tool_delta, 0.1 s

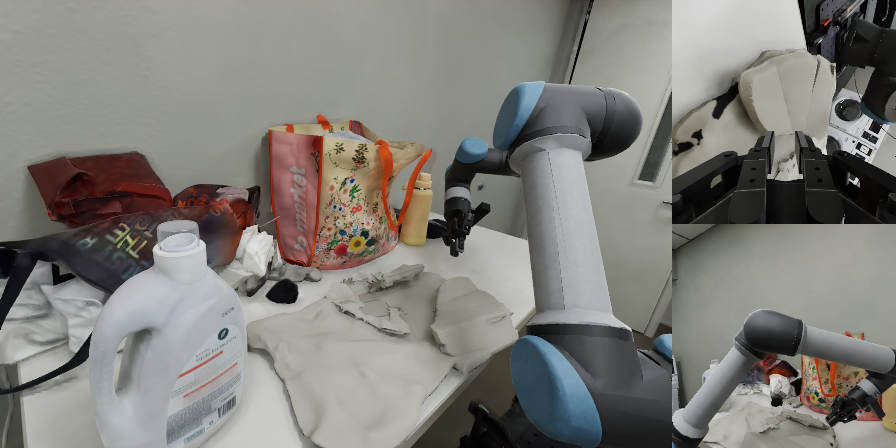R 356 329 842, -17 58 -80, 20 -77 -60, 20. Camera 446, 3 32 95, 100 -8 0

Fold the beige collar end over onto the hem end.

R476489503533509466499
